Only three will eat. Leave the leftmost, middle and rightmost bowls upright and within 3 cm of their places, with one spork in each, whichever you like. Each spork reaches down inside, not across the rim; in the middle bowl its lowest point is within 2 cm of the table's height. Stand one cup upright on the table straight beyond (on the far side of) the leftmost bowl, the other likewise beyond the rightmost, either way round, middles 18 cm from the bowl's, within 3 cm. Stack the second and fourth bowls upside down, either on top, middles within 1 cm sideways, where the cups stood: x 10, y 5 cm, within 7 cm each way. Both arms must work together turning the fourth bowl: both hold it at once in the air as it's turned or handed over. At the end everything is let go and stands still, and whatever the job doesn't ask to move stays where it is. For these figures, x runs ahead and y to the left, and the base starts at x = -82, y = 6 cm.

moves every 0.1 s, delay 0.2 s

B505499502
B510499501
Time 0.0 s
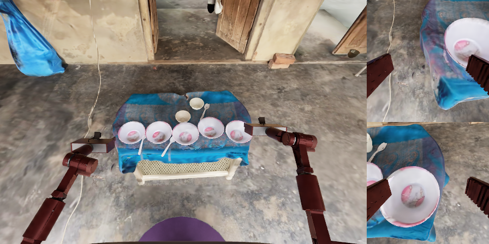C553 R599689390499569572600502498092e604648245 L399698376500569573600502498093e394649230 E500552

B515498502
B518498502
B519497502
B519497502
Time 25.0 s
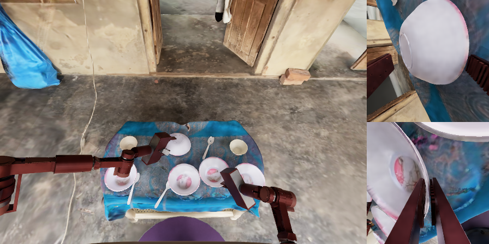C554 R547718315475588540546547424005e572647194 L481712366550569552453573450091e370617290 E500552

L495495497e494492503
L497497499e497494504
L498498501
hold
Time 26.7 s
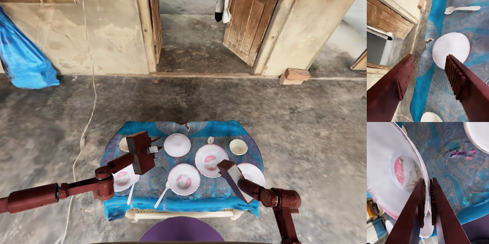C554 R540696325477574563558562448005e576646189 L471678351549550571530567432038e354631255 E500552

R475492529529489491497 L516474487493480480500e540532460
R475493528529490491497 L518484494495485484500
R475491529531489491497 L515493499497489488500
R476493529530489491497 L509498500498495494500
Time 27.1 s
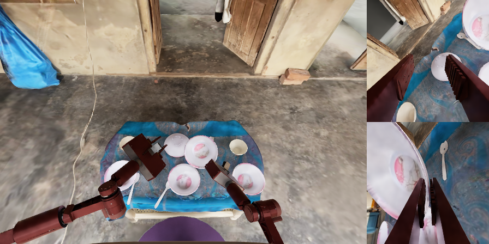C554 R529693337474544586573567488005e585647190 L478665345543543580565547440038e364642240 E500552

R476492529529490491497 L503501501
R479493525525491492497
R482494522521492494497
R488495516515495496497
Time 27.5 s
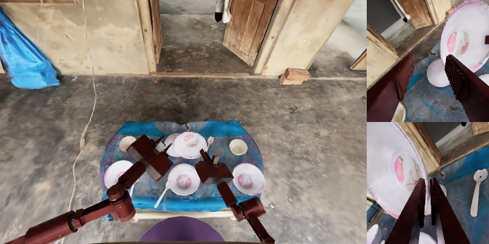C554 R519690349463509592580553527005e590651203 L480665345541542581570542443038e371645237 E500552

R493496510509497497497
R496498504504499499497
hold
hold
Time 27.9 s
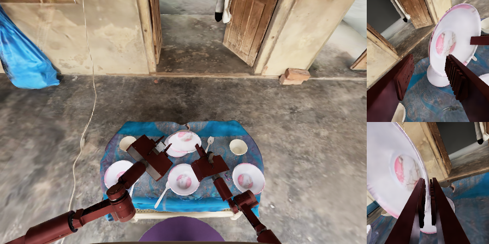C554 R515688354458496591581544539005e589653212 L480665345541542581570542443038e371645237 E500552

hold
hold
L501501502
L502503505501500499500
L505505511
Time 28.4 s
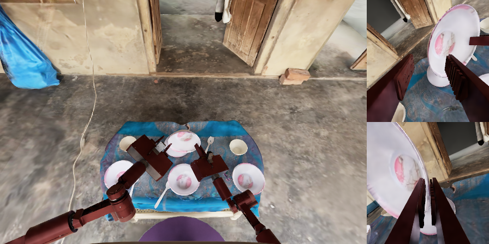C554 R514688354458496591581544539005e589653213 L479666345540542581570542443038e371645238 E500552

L506507515502501500500
L508508518503501499500
L509509519503501499500
L508507516
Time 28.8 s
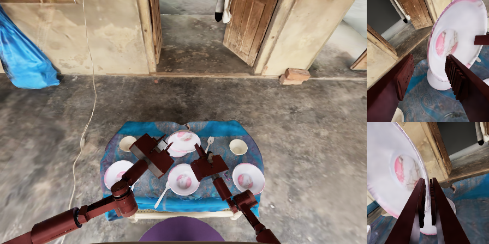C554 R514688354458496591581544539005e589653212 L482670351541540582570543443038e373646240 E500552

L506504512
L504502508
L502501504
L501500502500500500462
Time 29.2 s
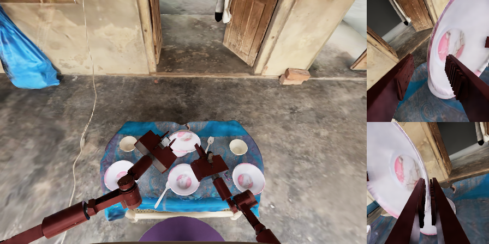C554 R514688354458496591581544539005e589653212 L484672356542538582570544444038e376646242 E500552

L501500501500500500462
L500500500500500500485
hold
hold
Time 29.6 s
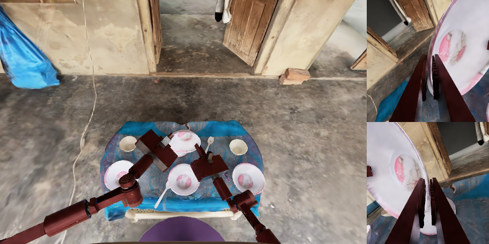C554 R515688354458496591581544539005e589653212 L485672357542538582571543444005e377646243 E500552

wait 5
R500500500500500500524
R500500500500500500524
R500501500499500500509
hold
hold
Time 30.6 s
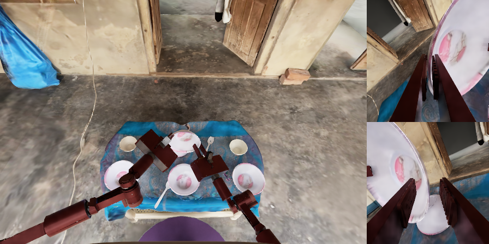C554 R514688354458496591581544539028e589653212 L485672357542538582570544444005e377646243 E500552

hold
R503500495
R505500489
R514500478500500500540
R521499470500500500540 L501500501
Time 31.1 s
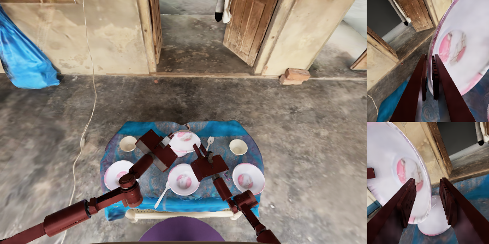C554 R515687352458496591581544539028e591653209 L485672357542538582570544444005e377646243 E500552

R533497464500500500519 L503501508504501504496
R542493461 L505501514508502509496
R543491466 L508502525514503515496
R541491471 L512503534519504520496
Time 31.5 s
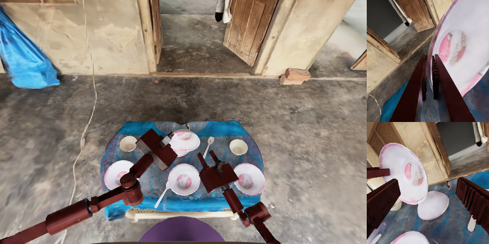C554 R528685338458495591581544539069e600649197 L485673360541536584567551446005e379646246 E500552

R529494479 L514503539522504523496
R518496487 L515504542524505525496
R508499494 L512512535524505525496
R502499499 L511514529525506526496
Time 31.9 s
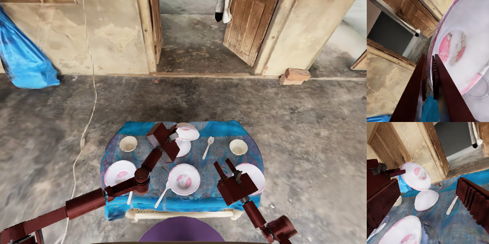C554 R541682328458496591581544539069e611644188 L490675376537521591540584464005e387644257 E500552

L507520518522505524496
L503522510519504520496
L502517503513503513496
L501511500508502509496
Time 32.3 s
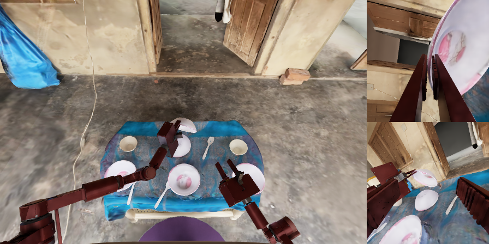C554 R542682328458496591581544539069e612644187 L493685384539505592507599492005e395640268 E500552

L500505500504501504496
hold
hold
hold
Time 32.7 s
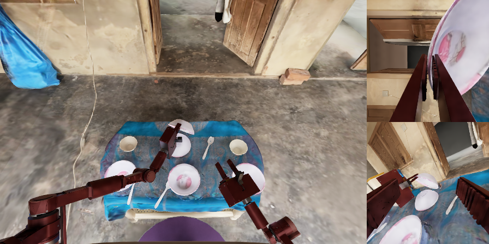C554 R542682328458496591581544539069e612644187 L493687384541501591499600500005e398639270 E500552

hold
L499502501500500500507
L499504502
L499508502500499500500
L498511503
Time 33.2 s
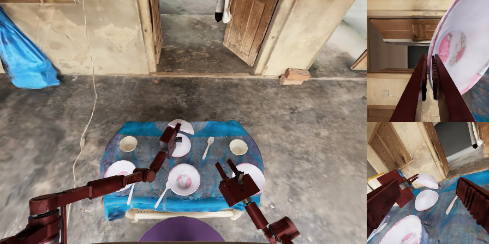C554 R542682328458496591581544539069e612644187 L493688384541501591499600499005e399639270 E500552

L497510500499499500500
L497508497
L496508493499500501500
L495507489498500501500
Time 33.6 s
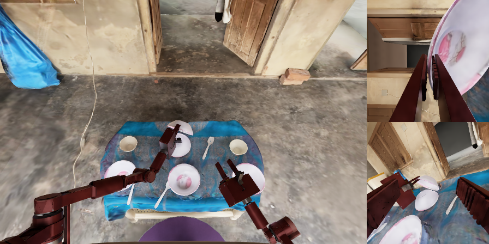C554 R542682328458496591581544539069e612644187 L492691385540501592499600499005e401639270 E500552

L495509486497500501500
L494511487496500502500
L495511488495500502500
L494513489494500502500
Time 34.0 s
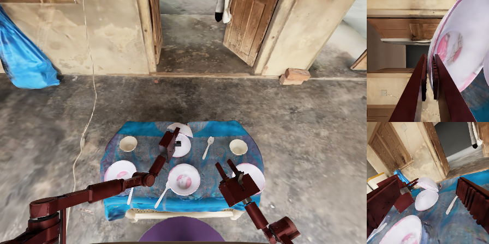C554 R542682328458496591581544539069e612644187 L491694380540504592498600496006e397641267 E500552

L496510492495500502517
L497508494496500502516
L497505495496500501506
L498501496496500501500
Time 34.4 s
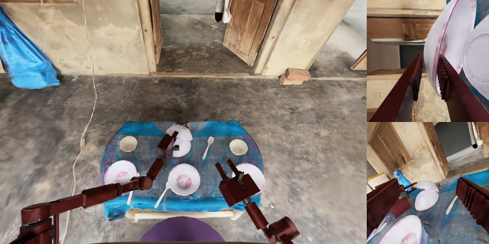C554 R542682328458496591581544539069e612644187 L489699376540513591494599488023e393642264 E500552

L498501497497500501500
L499501498498500501500
hold
hold
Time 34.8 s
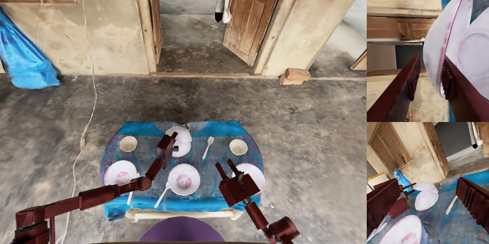C554 R542682328458496591581544539069e612644187 L488699375539518590492598484023e391642263 E500552

hold
hold
L500501498498501501511
L500501497497501501511
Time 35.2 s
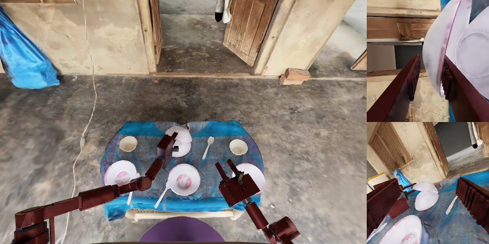C554 R542682328458496591581544539069e612644187 L488699375539518590492598484023e390643262 E500552

L502502496493501503500
L503503494489501505500
L501502495485501505521
L499503496482500506521
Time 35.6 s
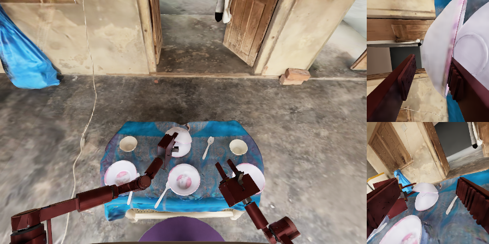C554 R542682328458496591581544539069e612644187 L489700373539529587486596474033e389643261 E500552

L499502496482499506525
L500503495482499506520
L498503496488500504523
L498503495493500502518
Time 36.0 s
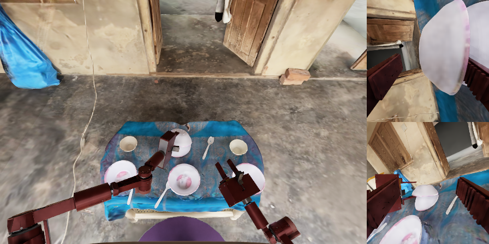C554 R542682328458496591581544539069e612644187 L488702371534555576476583450074e387642262 E500552

L496507493497500501505
L496509491
L495509490
L495508488
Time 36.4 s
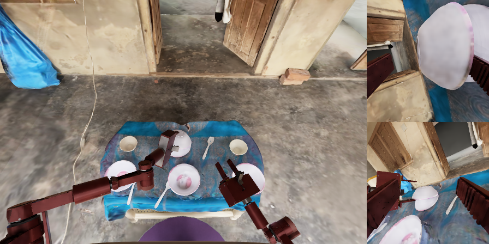C554 R542682328458496591581544539069e612644187 L487704369533560573475580445091e385640265 E500552

L494502486
L493496483
L494495486
L495495489
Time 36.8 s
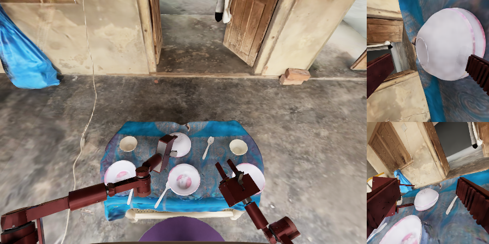C554 R542682328458496591581544539069e612644187 L485705362534560572475580445091e382642261 E500552

L497497495
hold
hold
hold
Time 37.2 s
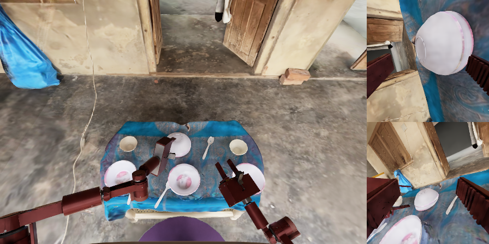C554 R542682328458496591581544539069e612644187 L483704360534560572475580445091e381642259 E500552

L504503504497494501500
L507507507495488502500
L514510512492482502500
L516512515490478503500
L514505515494486502500
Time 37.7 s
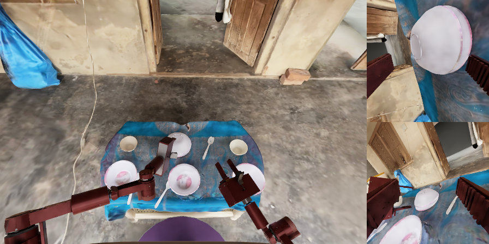C554 R542682328458496591581544539069e612644187 L484708362519567572482574436091e390643261 E500552

L509501512498496500500
L503500511
L502499509
L501501505
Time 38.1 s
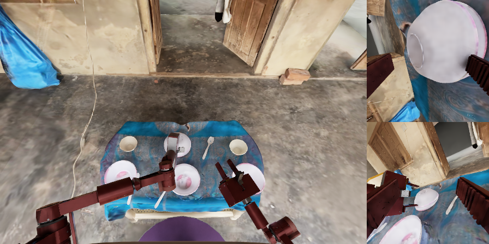C554 R542682328458496591581544539069e612644187 L488710368509571570490570430091e405642266 E500552

L500503501
L500505500
L500507500
L499506500
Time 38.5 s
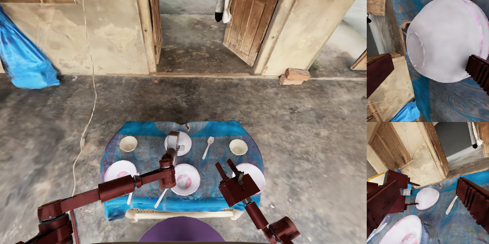C554 R542682328458496591581544539069e612644187 L489710370509571570490571430091e406641267 E500552

L500504499
L499499489
L498494481
L497494482
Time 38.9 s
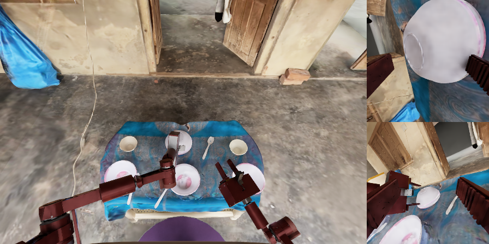C554 R542682328458496591581544539069e612644187 L488711368509571570491571430091e405642266 E500552

L497495484
L499498492
L499500498
hold
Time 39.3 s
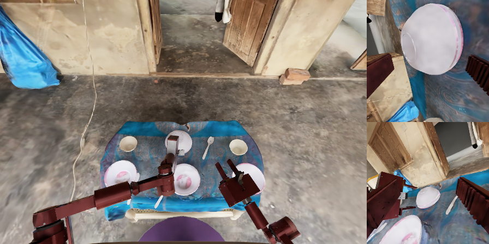C554 R542682328458496591581544539069e612644187 L488709362510571570491571430091e402643263 E500552

hold
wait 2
L504501505500494500500
L508502509500489500500
L511502514500486500500
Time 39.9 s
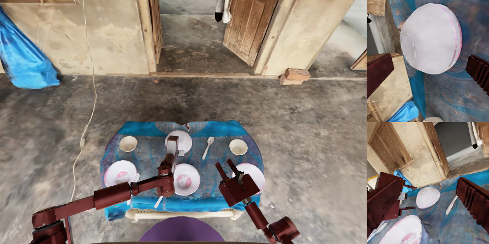C554 R542682328458496591581544539069e612644187 L486710362506571570493570429091e406642263 E500552

L514500519500484500500
L509499517500491500500
L504497513
L500499509e499493512
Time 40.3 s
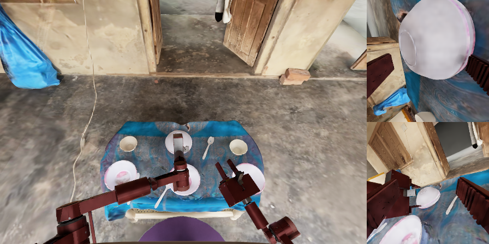C554 R542682328458496591581544539069e612644187 L493711368494571570506570429091e420639267 E500552

L499500507e498494512
L500501505
L500504501
L500504499
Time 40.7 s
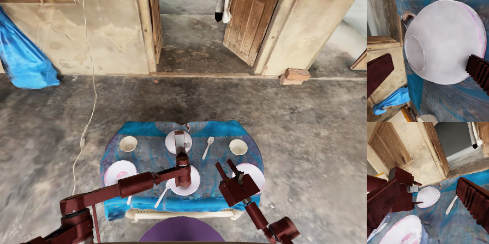C554 R542682328458496591581544539069e612644187 L492711372493571570506570429091e422637270 E500552

L500503499
L501498490e493500503
L502493481e489502500
L501493482
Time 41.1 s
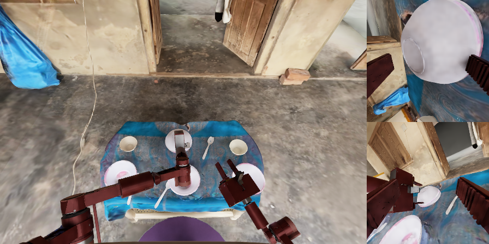C554 R542682328458496591581544539069e612644187 L492712370493571570507570429091e421637270 E500552

L501495485
L501498492
hold
hold
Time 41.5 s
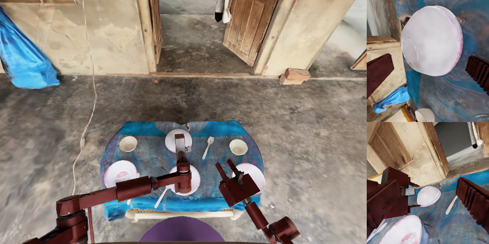C554 R542682328458496591581544539069e612644187 L493709364493571570507570429091e418638269 E500552

hold
R500502503496501499460 L499494498499498499460
R499505507493501498460 L498488495497496498460
R496510515485503496481 L495480485493491494460
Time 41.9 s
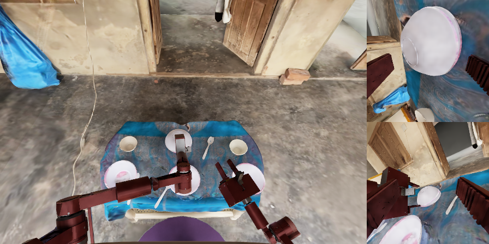C554 R541682328458498591581545538047e612644187 L493708364493571570508570429070e418639269 E500552

R495514522479506494495 L492475477490486491472
R494515528474507493500 L488480463487483489488
R492517533469507492500 L485485452486481487500e491509486
R491515535468508491500 L483492444485480487500e488512480
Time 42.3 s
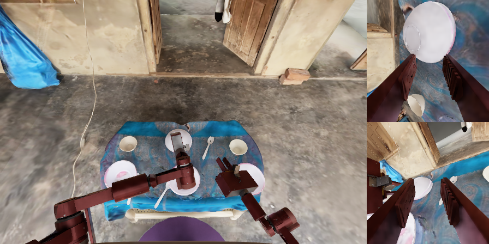C554 R540689337467530590587546517030e609646194 L488699354489581557529558424030e416641266 E500552

R492512536469508491500 L481499441485480487500
R491512536469508492500 L481506441485480487500
R490512536469508492500 L481511441485480488500
R491516533468508492500 L482519446486481488500
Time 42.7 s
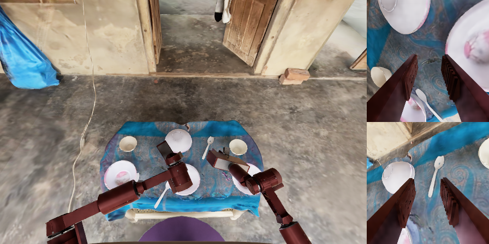C554 R537697351484572567593535485030e594652222 L481697329493594535562531428029e412646254 E500552

R491519530469508492500 L485525450486481488500
R491518526473507493500 L488524461488485491500e485506470
R493516521476506494500 L492520473492490493500e486503481
R495510515484504496500 L495512486496495496500
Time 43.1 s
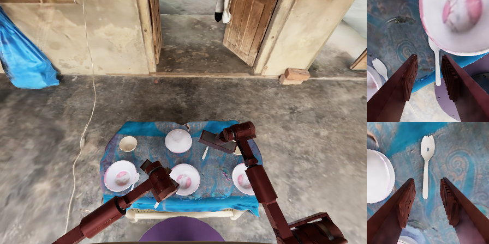C554 R534706364499596529592512463030e574645257 L474707308503599514583505444029e407650239 E500552

R498508507491502497500 L497504496
R499502505496501499500 L499501498
R499500502
hold
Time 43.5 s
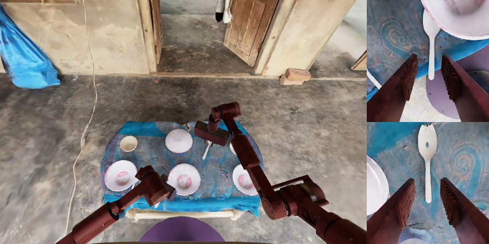C554 R533710367505599511591500458030e567636275 L473709305506599511585501448029e404651235 E500552

hold
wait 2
R501503500 L501503500
R501506501 L502507501
R501513502 L503514501
